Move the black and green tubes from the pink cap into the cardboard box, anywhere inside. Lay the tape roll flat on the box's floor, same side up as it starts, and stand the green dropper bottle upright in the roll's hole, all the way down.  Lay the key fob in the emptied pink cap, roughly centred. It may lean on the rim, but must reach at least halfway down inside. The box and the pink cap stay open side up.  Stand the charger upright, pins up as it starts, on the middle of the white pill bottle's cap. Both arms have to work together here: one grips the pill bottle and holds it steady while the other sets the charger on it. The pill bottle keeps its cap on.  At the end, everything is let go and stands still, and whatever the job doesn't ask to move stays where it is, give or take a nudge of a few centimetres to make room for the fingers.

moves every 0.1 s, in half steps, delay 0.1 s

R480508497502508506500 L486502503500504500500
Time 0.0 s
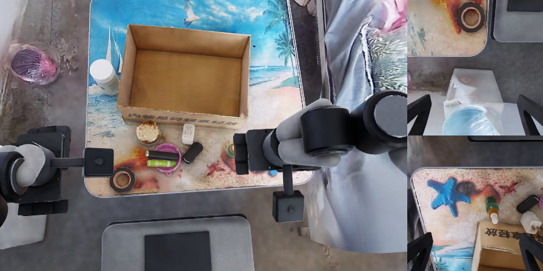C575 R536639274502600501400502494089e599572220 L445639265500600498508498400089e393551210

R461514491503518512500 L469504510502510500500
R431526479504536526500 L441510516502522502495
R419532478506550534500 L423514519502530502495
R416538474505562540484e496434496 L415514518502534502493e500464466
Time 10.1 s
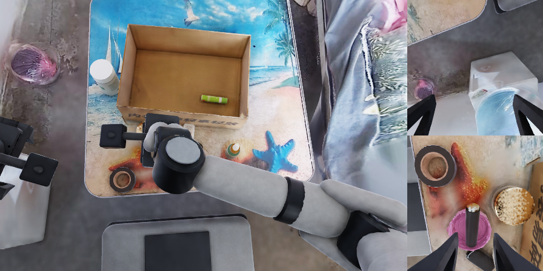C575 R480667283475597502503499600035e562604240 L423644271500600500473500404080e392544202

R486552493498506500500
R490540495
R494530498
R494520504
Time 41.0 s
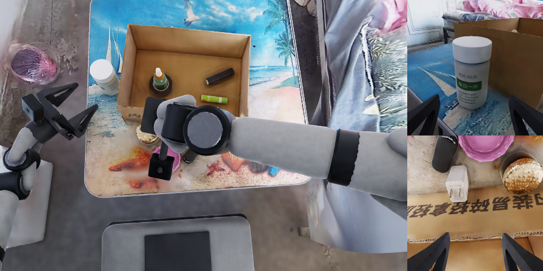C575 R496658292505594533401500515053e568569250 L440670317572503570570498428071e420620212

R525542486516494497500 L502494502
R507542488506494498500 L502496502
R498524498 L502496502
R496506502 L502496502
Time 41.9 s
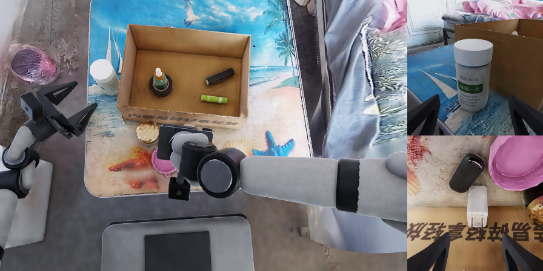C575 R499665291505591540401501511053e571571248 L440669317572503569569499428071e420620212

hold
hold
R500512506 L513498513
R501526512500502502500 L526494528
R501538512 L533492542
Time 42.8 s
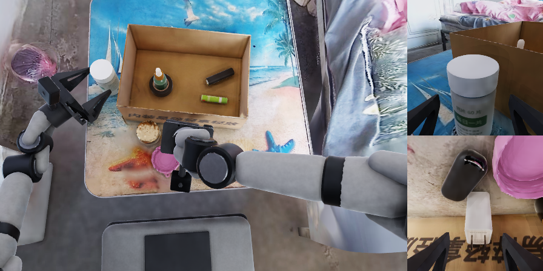C575 R500674296505591541401500513053e568577249 L450668326573504568568500427071e426619221

R498524506 L520500523
R496514502 L509500517
R496506498 L501500508
R494500498500498502462 L498502502500498498473
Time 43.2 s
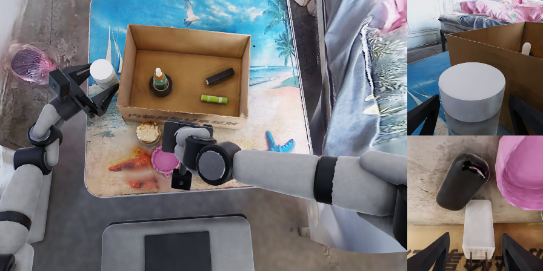C575 R500677297505591541401500513053e567579249 L452668330573503568568500427071e429619225

R496500498500498502462 L496504500500498500473
R498500498500500500476 L498504500500500500486
R500500500500500500491 L500502498500500500495
R500500500500500500491 L500502498500500500495
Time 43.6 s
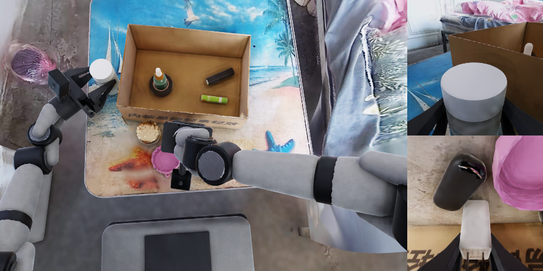C575 R500677297504591541401499512025e567579249 L452668330573503569569500427050e429618225

R500500498500500500491 L498502500500498500495
L498502500500498500505
hold
hold
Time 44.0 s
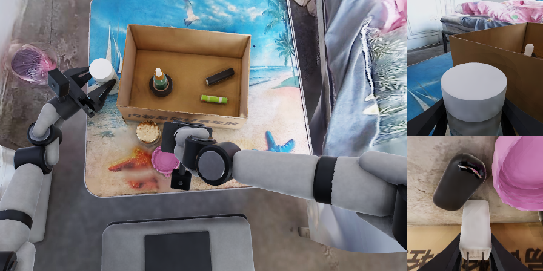C575 R500677297504591541401499512025e567579249 L452668330572503569569500428050e429618225

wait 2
R500488500
R498472500
R500452500
R505438508
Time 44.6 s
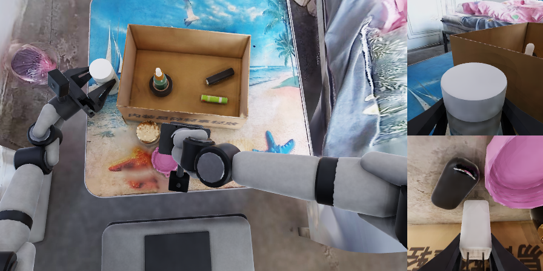C575 R498673295503591540401498511025e568576249 L452668330572503569569500428050e430618225

R507430509
R507426509
R507422511
R507422511
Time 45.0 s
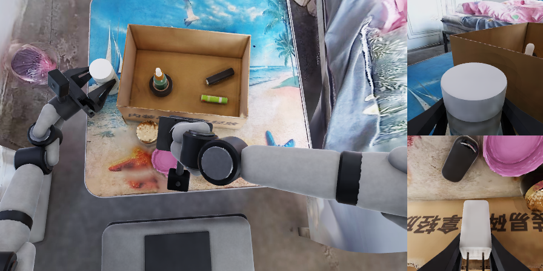C575 R499660295503592540401498511025e571568248 L452668330572503569569500428050e430619225

R499426514502496498490
R491430515500492498490
R466424532502486498490e493474508
R447420542502478498490e479480517
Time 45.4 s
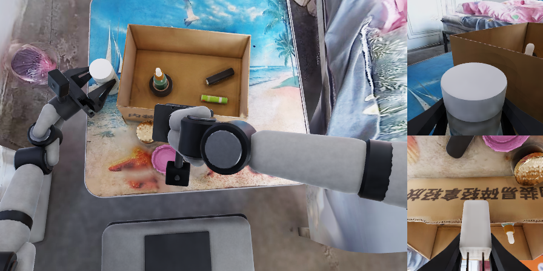C575 R497646298502592540400500506025e571561249 L452668330572503569569500428050e430619225

R424422553502468500490
R412426556502462500490
R399428565502458502490
R391430563502454502490
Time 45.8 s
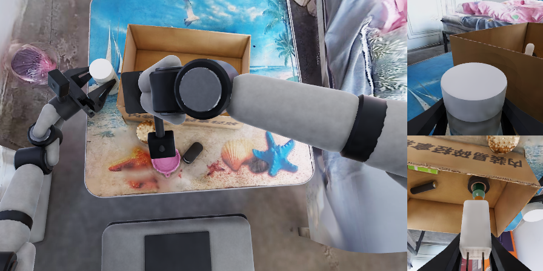C575 R481632310492592539402500480025e561558255 L452668330572503569569500428050e430619225

R389440563502456502490
R385446562502456500490
R392462557502464500490
R395474547502470502490e367508513
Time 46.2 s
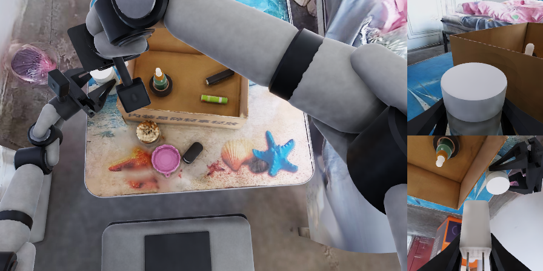C575 R461623324481591536411500454025e540558261 L452668330572503569569500428050e430619225

R420504527500478502490e396516503
R443530510498486502490
R474568494496492500490
R492580497
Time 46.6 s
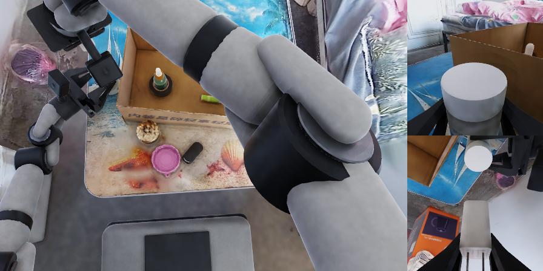C575 R449627329476591535418500443025e523561262 L452668330572503569569500428050e430619225

R498588498
R500594498
R492570495
R488548493
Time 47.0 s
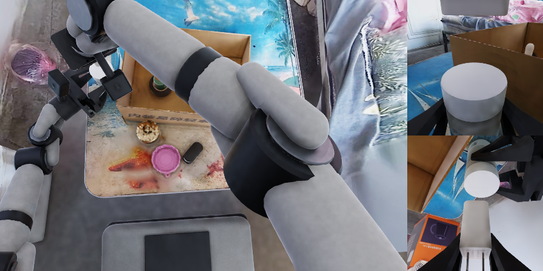C575 R451645329477591534417500444025e520568261 L452668330572503569569500428050e430619225

R490520497
R494504500
hold
hold
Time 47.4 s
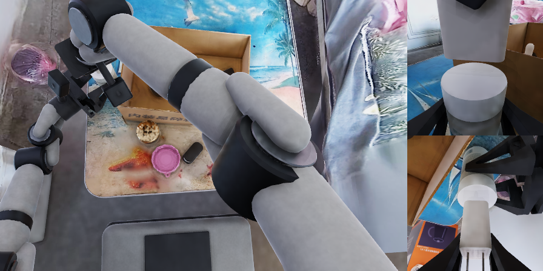C575 R450647329476591534417499444025e518570261 L452668330572503569569500428050e430619225

hold
R500506502
R500514504
R500518502
R498516498
R494508500
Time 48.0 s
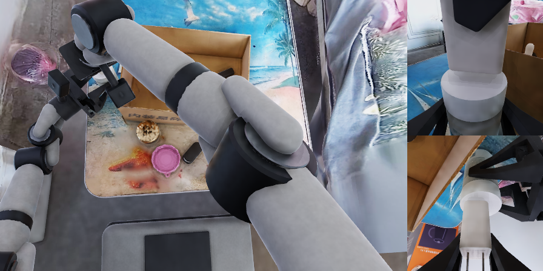C575 R450650329477591534417500444025e516571260 L452668330572503569569500428050e430619225

R496508500
R496506500
hold
R498498500500500500516
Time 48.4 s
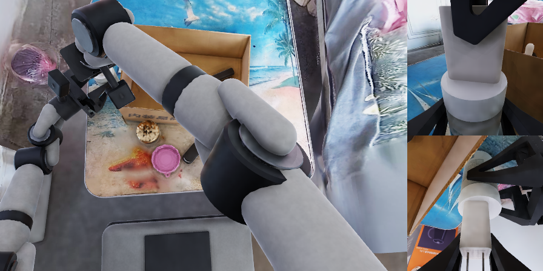C575 R450652329477591534417500444025e515571260 L452668330572503569569500428050e430619225

R498500500500500500516
R498500500500502500513
hold
hold
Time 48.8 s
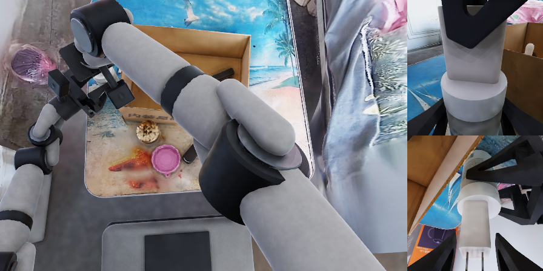C575 R450652329477591534417500444040e515571260 L452668330572503569569500428050e430619225

hold
hold
hold
hold
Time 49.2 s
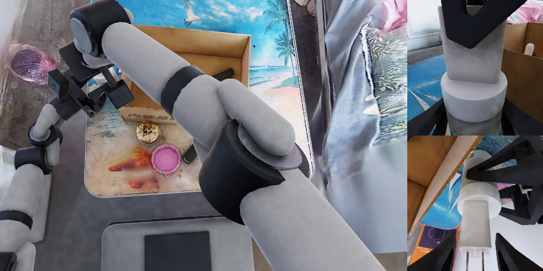C575 R450652329477591534417500444040e515571260 L452668330572503569569500428050e430619225

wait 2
R500480500500500500510
R500458500500500500510
R504434502500498498506
R512422505502500498500
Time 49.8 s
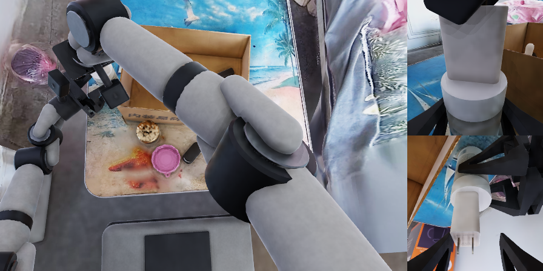C575 R448645328476591533417498445049e519570261 L452668330572503569569500428050e430619225

R529438490500508498500 L500500500500500500514
R548460473498516496500 L500500500500500498511
R583492452494534496500 L502500500500500500515
R607508435492548495500 L502500500498502500509
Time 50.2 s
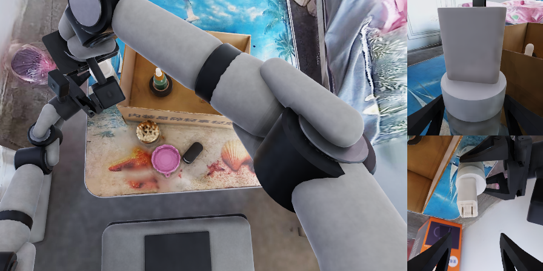C575 R454635322479592534410496456049e534568261 L452668330572502569569501428064e429619225

R618530422486560497500 L500502500498500500505
R620544420484570497500e625538462
R614554416482574499506e605546455 L491500489
R606564411480576499506 L477500478
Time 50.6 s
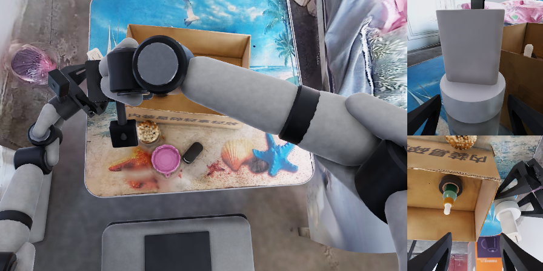C575 R474640306495595532400494503051e558573256 L452667329573502569569501427069e428619223

R604578413480572499506 L460500467
R596580416482568501500 L455502461
R587590428486556499500 L453488455
R576598437488544497500 L449478452
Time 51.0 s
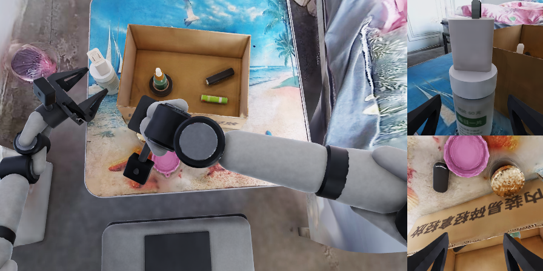C575 R494656289508598519414497551056e570581247 L444665323572502569569501428069e421619215

R549584459492528499500 L455478459
R524568478496516502500 L462488465
R508536495500508500500 L483496481
R500510498 L494502494
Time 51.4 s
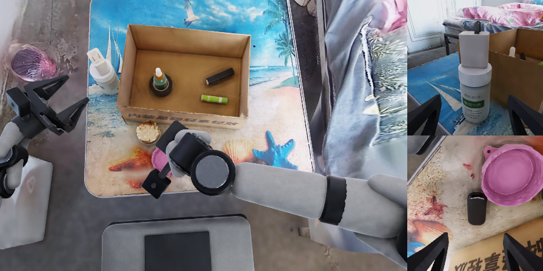C575 R502671283511599512423501564056e573587243 L437660316573503569569502427069e413617207

R496496504
R496496504
R496498504
R498496504
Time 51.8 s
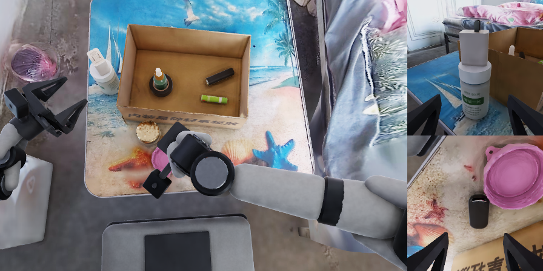C575 R501671283511599512423501564056e573588242 L437661316572503569569501428069e413617207

R498498502
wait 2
R500514504502498502500
R501526508
R505540508
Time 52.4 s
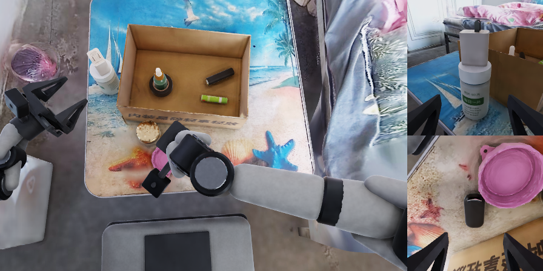C575 R501672284510598514422499563056e573589242 L437661316572503569569501428069e413617206

R506550502500500500500
R502542502
R502536500
R502530502
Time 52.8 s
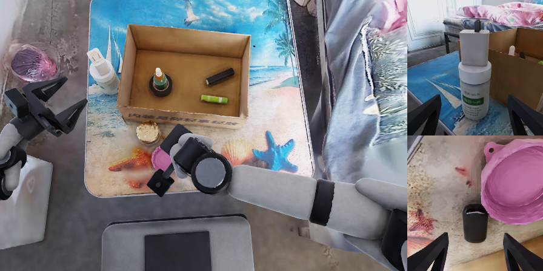C575 R502680285510598515422499563056e571592242 L437661316572503569569501428069e413617206

R502528502
R500518500
R500510498
R500504500500500500460
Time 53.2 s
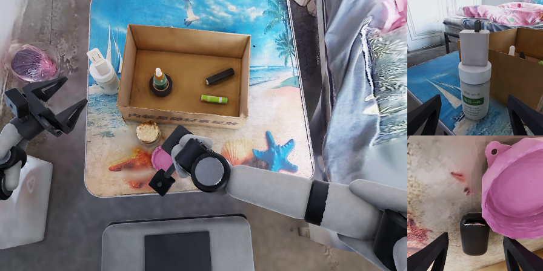C575 R502683285510598515422499563056e570594242 L437661316572503569569501428069e413617206

R500504498500500500460
R500504498500500500474
R502504498498500500492
R500504498498500500492
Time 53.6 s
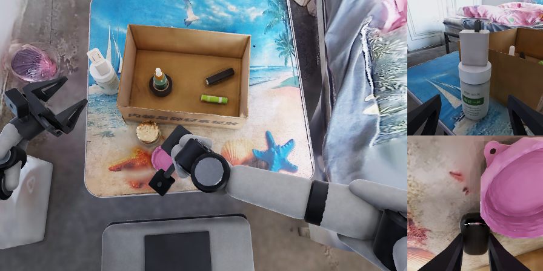C575 R502683286510598515422498563025e570594242 L437661316572503569569501428069e413617206

R502504498498500500492
R502504498
R502504498
R502504498
R502504496
R502504496
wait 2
R502484498
R502466498
R486448497496498504490
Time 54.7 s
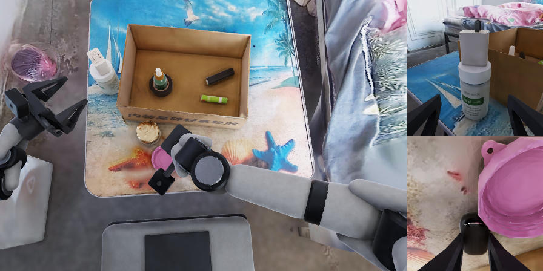C575 R502682284509599513422499563025e570593242 L437661316572503569569501428069e413617206

R474440500493498508490
R447440490481494517490
R423440483470492526490
R425458485474492522490
